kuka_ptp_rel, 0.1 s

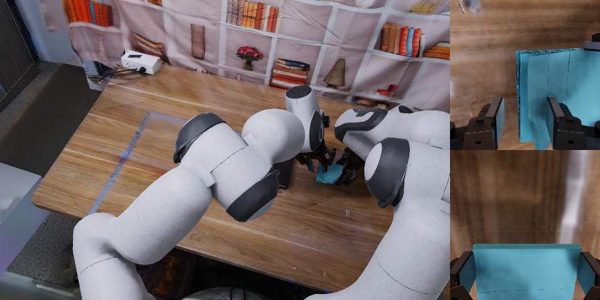R joints -14 30 13 -117 22 144 24, 587 -208 57, -1 34 -94, -100 0 1, 72. L joints -52 43 25 -98 -52 137 -39, 581 -140 66, 0 -34 -94, -2 -94 34, 32. Camera -228 -53 1157, 58 16 -80, 28 -96 1

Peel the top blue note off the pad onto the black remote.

R: GRIP(32.3)
L: PTP_REL {A1 -0.01, A2 -0.03, A3 -0.02, A4 -0.13, A5 -0.20, A6 0.22, A7 0.26}
L: GRIP(0.0)
